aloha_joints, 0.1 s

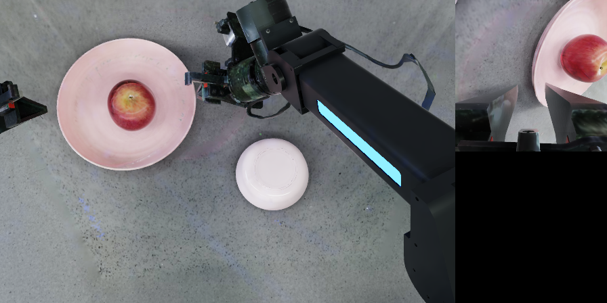R joints 20 141 104 -29 -25 28, 479 16 64, 16 55 -82, 0 83 55, 33. L joints 16 140 103 -48 37 10, 472 290 71, 21 -56 -80, -4 82 -58, 38. Camera 240 12 719, 22 -2 -98, -10 -100 0
[0.286, 2.443, 1.790, -0.838, 0.649, 0.169, 0.44, 0.354, 2.461, 1.814, -0.508, -0.445, 0.490, 0.39]

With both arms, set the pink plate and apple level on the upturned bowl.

[0.274, 2.460, 1.799, -0.825, 0.635, 0.162, 0.43, 0.362, 2.481, 1.832, -0.486, -0.433, 0.510, 0.40]
